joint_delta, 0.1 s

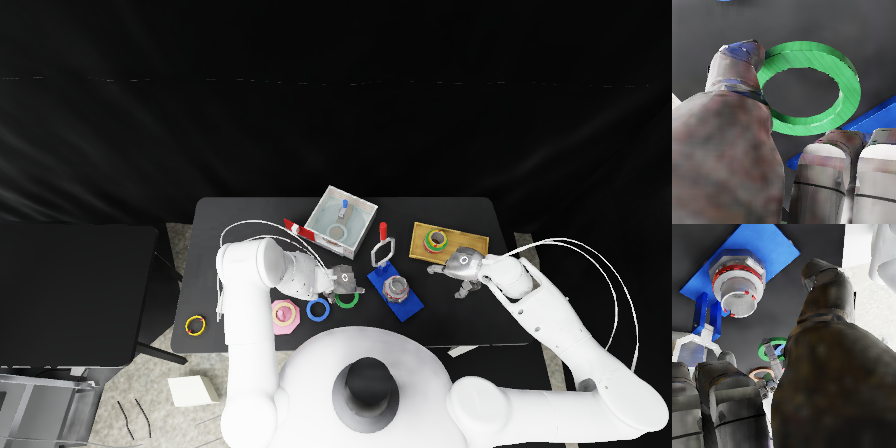R joints 76 -90 15 118 -123 18 31, 345 -272 238, 1 0 -100, -74 -67 0, 84, tips -53 -54 197, -49 -151 196, -18 -80 94, 2 -80 88, 23 -81 82. L joints 119 -4 -71 100 -95 -30 -8, 357 32 73, 9 4 -100, 38 -93 -1, 76, tips -50 60 197, -51 151 197, -17 77 97, 3 78 91, 24 78 85. Camera 8 50 1295, 45 1 -90, 0 -100 -1

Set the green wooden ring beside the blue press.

R500500500500500500500502t500499500i500501500 L493519510494517503502494t500500500r500500500
